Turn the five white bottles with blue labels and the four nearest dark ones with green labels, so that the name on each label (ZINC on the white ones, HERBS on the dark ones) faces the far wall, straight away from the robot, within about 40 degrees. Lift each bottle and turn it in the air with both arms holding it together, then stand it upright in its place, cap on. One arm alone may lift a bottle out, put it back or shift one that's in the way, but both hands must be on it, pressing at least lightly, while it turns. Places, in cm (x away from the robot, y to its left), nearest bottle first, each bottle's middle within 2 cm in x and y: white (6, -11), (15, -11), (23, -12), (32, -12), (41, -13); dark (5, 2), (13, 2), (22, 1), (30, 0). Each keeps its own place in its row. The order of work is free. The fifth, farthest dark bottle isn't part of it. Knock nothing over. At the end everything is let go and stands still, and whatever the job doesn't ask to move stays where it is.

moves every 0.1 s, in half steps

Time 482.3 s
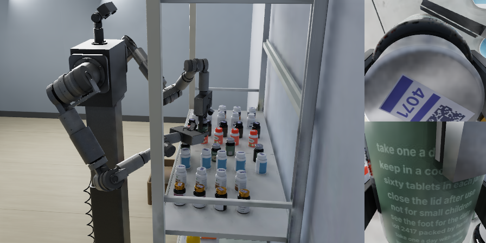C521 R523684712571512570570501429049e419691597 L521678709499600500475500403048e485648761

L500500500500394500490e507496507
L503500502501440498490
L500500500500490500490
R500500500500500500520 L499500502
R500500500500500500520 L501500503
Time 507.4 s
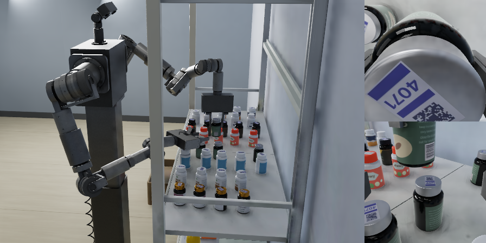C521 R524684696580512559559501419069e403694599 L537678709499600500600501501048e499629772

R609502593e613484579
R591496589499496497500e598478570
R558492561e565482546
R523492527e528492520
R503494507
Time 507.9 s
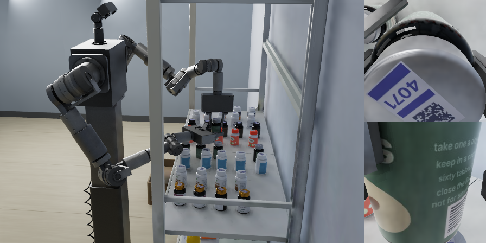C521 R540684711579511560560500420069e421691611 L537678709499600500600501501048e499629772

hold
hold
hold
R502500501500500500477
R500500500500500500477
R500500500500500500491
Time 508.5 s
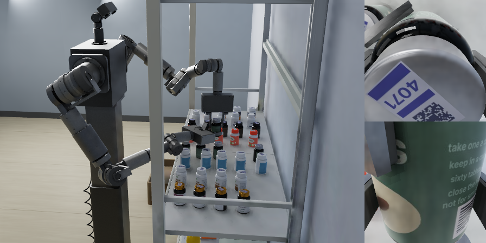C521 R540684711579511560561500421049e421691611 L538678709500600500600500501048e499629772

hold
hold
hold
R500500500500500500507 L500500500500544500490
L500500500500588500490
L502500504501600498490
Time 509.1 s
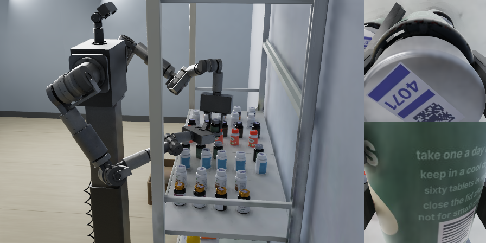C521 R540684711579511560561500420049e421691611 L537678709499600499591501459048e500627773

L504498505501600498490
L502498504501602498490
L503498502501598498490e500500500
L503500502500600500490e496506495
L497502498499598502490
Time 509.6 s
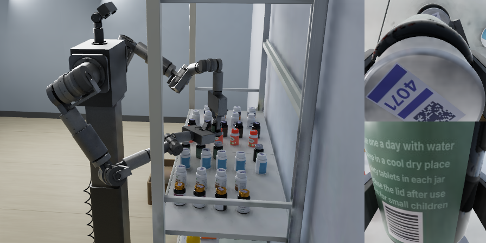C521 R540684711579511560560501420049e421691611 L537678709499600500518500402048e501625775

L500500500500600500490
L503500502501602498490
L503498502501598498490e496506495
L501498503500600500490e494514491
L496502495499600502490
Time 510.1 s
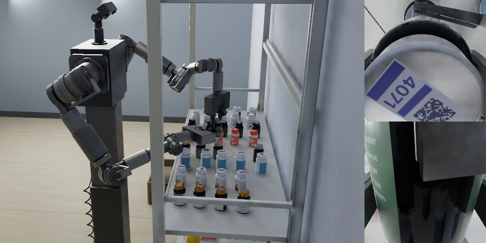C521 R540684711579511560560501420049e421691611 L538678709499600500428499430048e502624776

L500502500500600500490
L502498501501598498490
L502498501501600498490e495510492
L501500503500556500490e492518490
L495502497499510502490
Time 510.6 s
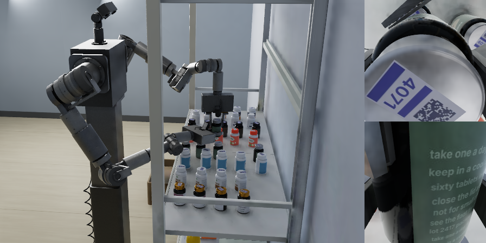C521 R540684711579511560560501420049e421691611 L538678710500600501400500495048e502624776

R500502500500500500490 L500500500500500500518
L500500500500500500518
L500500500500500500508
hold
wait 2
L500500500500466500500
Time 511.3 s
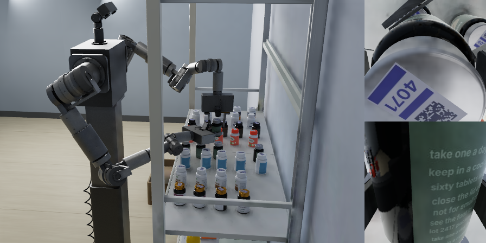C521 R540684711579511560560500420049e421691611 L538678710500600501401500489065e502625776

L500500500500430500500
L499502497491456499500
L498502496482492495500e493548529
L501504503481500493500e491554540
L497506501480500494500
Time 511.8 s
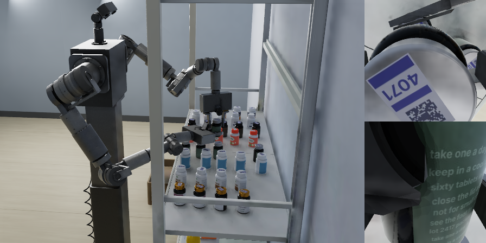C521 R540684711579511560561500420049e421691611 L537678708504599489406500466065e500633780

L499504502489500498500
L501504506
hold
hold
hold
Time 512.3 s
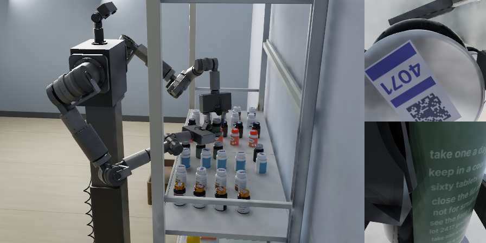C521 R540684711579511560561500420049e421691611 L537678709504599486406499466065e500635783

L500500500500500500469
L500500500500500500469
L500500500500500500487
L500500500498500499487
L500500500500500500487
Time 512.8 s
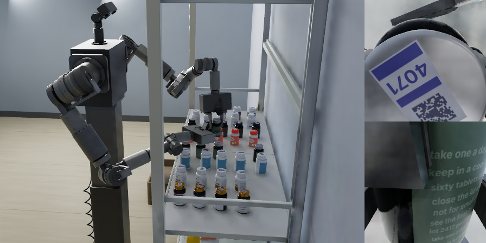C521 R540684711579511560561500420049e421691611 L538678709505599486406500466048e500635783

R500498500500500500520
R500500500500500500520
R500500500500500500508
hold
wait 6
R489500491e488504497
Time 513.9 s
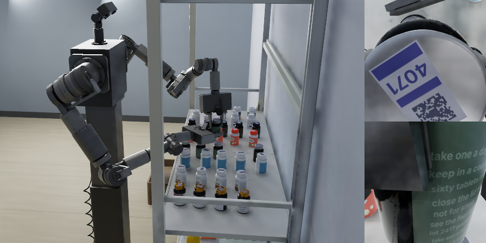C521 R539684711579511560561500421068e419691610 L538678709505599486406499466048e500635783

R465498466e460512477
R434496439502502501500e429518455
R411494424e408518439
R401492425e401512437
R409492437e411506443
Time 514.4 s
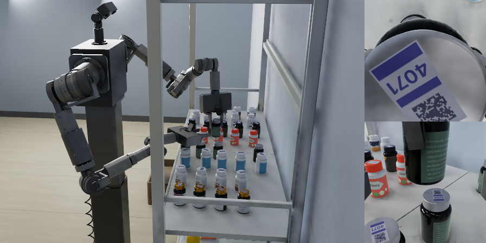C521 R520680697579510560560501420068e403695600 L538678709505599486406499466048e500635783

R439496459497500501500e441500462
R475500484e475500484
R496502495
hold
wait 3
L506502494e500498496
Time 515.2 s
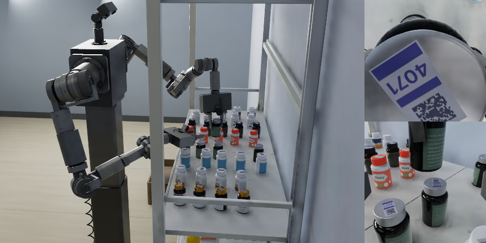C521 R515680693579511560560500420068e397695596 L538678709504599486406499466049e500635782

L526510481499500502490e502486482
L550520470e502474468
L562526466497498501490e503464459
L560528469e501462458
L550526482e499464461
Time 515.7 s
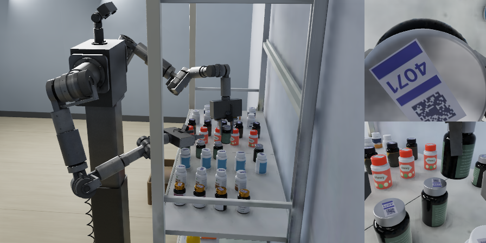C521 R515680693579511560560500420068e397695596 L551685702504599484406498465049e500629775

L531514489e499474471
L510504495e500488486
hold
hold
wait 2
L511522498e496498491
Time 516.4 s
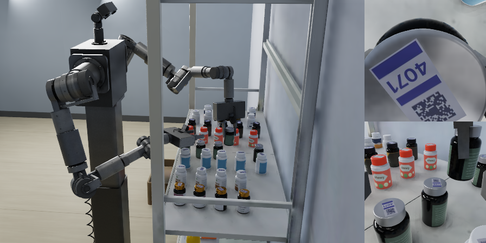C521 R515680693579511560560500420068e396695596 L554687701504599484406498465049e500626772

L531572496e491500473
L540608504503500499490e486502463
L526592512e487502468
L506542506e494502484
L498508499
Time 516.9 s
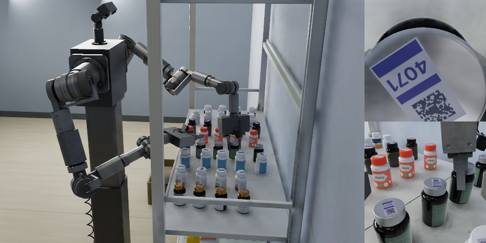C521 R515680693579511560560500420068e396695596 L560705702504599485406499465049e498626766

hold
hold
hold
L502512501
L502524501
L497524501
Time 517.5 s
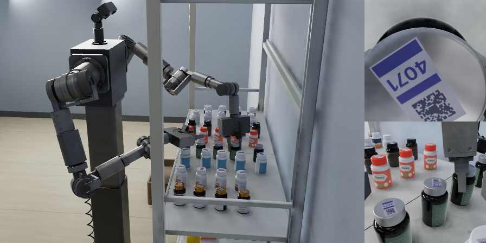C521 R515680693579511560560500420068e396695596 L561707702505599485406499465049e497627766

L497512501501500498518
L498504499501500498518
L500502500500500500507e501494498
hold
hold
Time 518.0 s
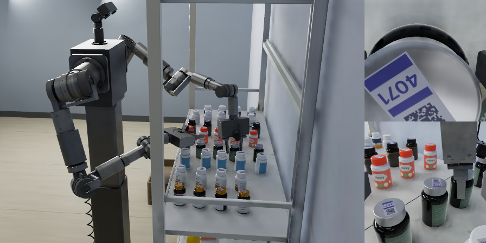C521 R515680693579511560560500420068e396695596 L560708701505599485406499465066e497627766

hold
L498488499
L499476502
L502472501
L502472501
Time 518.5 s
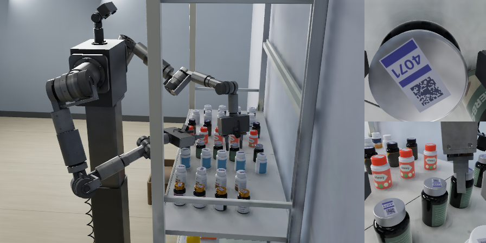C521 R515680693579511560560500420068e396695596 L560704702505599486406500465066e498627767

L500470500
L501470503
L501472503
L502472501
L502472501
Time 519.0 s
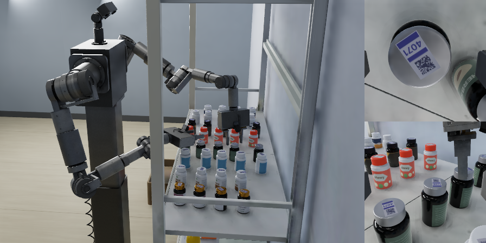C521 R515680693579511560560500420068e396695596 L560696702505599486406500465066e499625769

L502482501
L502494501
hold
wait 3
L502480511e506492509
L505434537e515484536
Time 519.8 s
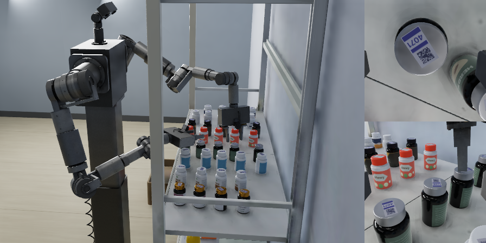C521 R515680693579511560560500420068e396695596 L560691704504599486406499465066e500623771

L511400561e522476554
L512414555e519478548
L508462524e508488521
L503490507
hold
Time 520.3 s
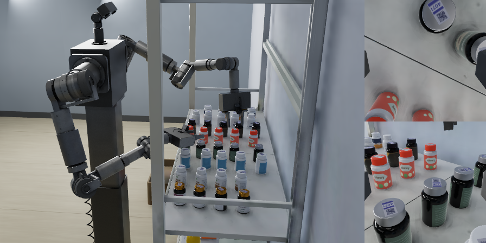C521 R515680693579511560560500420068e395695595 L562678712505599485406500465066e503620779

hold
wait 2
R479500496e479500496
R423498487e424498485
R366494476e366488476
R336484471e336474471
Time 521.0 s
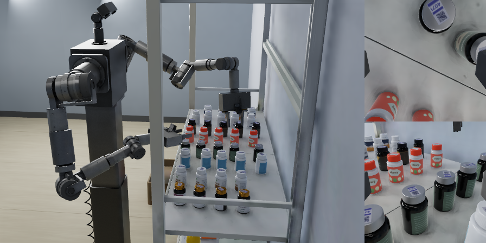C521 R496677690579510560560500420068e380693593 L562678712505599485406500465066e503620779

R346476473e347462471
R396480481e396468481
R455494493e455484493
R489502498
hold
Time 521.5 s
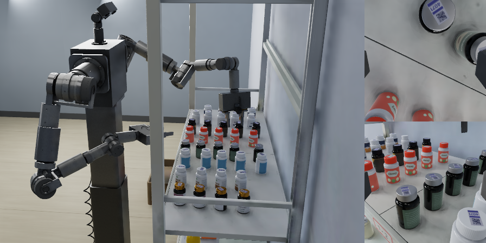C521 R479674687579511560560500420068e361688589 L562678712505599485406500465066e503620779

hold
hold
hold
hold
hold
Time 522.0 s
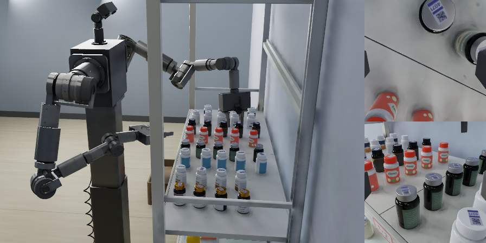C521 R479674686579511560560500420068e361688589 L562678712505599485406500465066e503620779

hold
hold
hold
hold
hold
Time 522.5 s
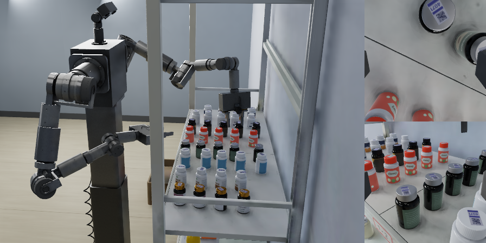C521 R479674686579511560560500420068e361688589 L562678712505599485406500465066e503620779

done
